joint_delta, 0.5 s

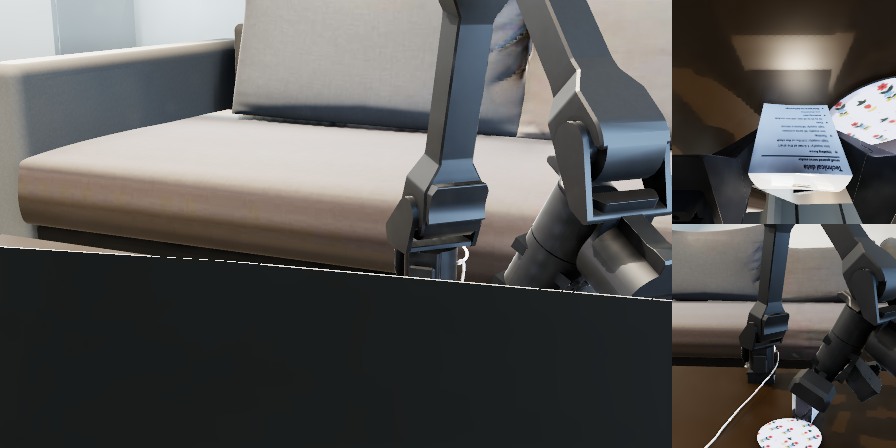R joints 42 102 53 -66 10 -24, 154 97 25, -18 -41 -89, 93 -38 -2, 56. Camera 862 225 351, -90 -35 -27, -36 93 0

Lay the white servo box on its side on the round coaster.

R445526533504533448498
